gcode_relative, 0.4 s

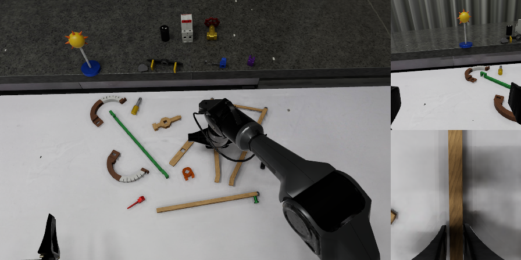R 427 -97 18, 25 -3 -97, -2 -100 3, 11. L 188 300 189, 100 2 -7, 1 -100 -10, 100. Camera 91 -23 710, 48 -2 -88, -5 -100 0

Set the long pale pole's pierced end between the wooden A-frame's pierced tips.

T1 G91 G1 X0.2 Y-0.5 Z-8.5 A0.3 B-0.1 C1.3 S0.0
